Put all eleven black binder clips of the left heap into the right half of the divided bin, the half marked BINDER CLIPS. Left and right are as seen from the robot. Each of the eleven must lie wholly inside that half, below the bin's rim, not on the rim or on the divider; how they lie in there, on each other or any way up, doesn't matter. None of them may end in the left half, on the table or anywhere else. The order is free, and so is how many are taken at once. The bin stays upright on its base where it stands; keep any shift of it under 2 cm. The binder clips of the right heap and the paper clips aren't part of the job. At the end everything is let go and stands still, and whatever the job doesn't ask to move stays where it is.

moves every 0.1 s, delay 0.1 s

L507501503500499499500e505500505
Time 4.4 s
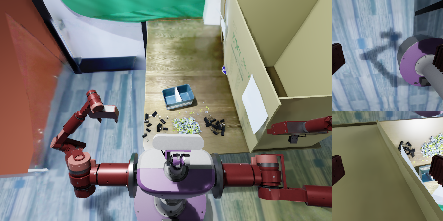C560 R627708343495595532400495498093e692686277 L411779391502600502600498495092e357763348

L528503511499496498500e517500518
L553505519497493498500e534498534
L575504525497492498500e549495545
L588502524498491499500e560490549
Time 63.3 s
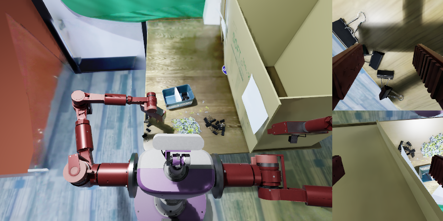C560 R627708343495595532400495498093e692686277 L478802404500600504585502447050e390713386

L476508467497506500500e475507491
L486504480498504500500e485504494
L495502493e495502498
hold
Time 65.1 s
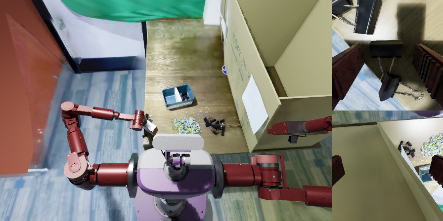C560 R627708343495595532400495498093e692686277 L470814392508599512581500442050e374726378

L500501501500500500467e499510497
L500501500499499500486
L500500500500499500487
L500500500500500500487
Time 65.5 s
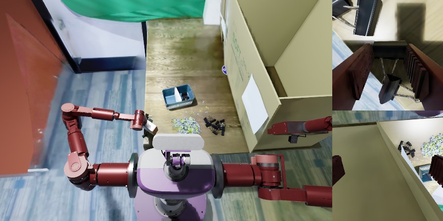C560 R627708343495595532400495498093e692686277 L470814392508599511582500442031e374729378

L500496500
L500492500
L502485503
L505480505
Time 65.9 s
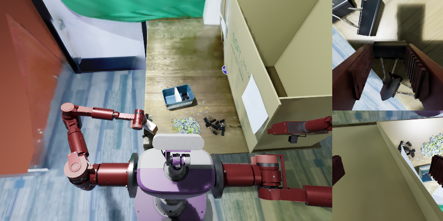C560 R627708343495595532400495498093e692686277 L470812392508599511582500442031e374728378

L513478514502495499490e511500505
L520477522504491498490e517502507
L527476527504490497490
L530474531504490497490
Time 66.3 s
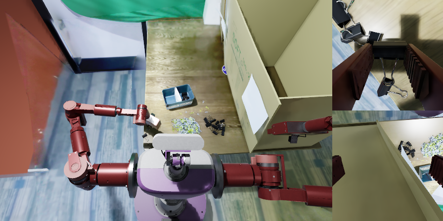C560 R627708343495595532400495498093e692686277 L476803399509598515586500449031e379726381

L531473532504490498490
L531473532503490498490
L531472532504489497490
L530472532504489497490
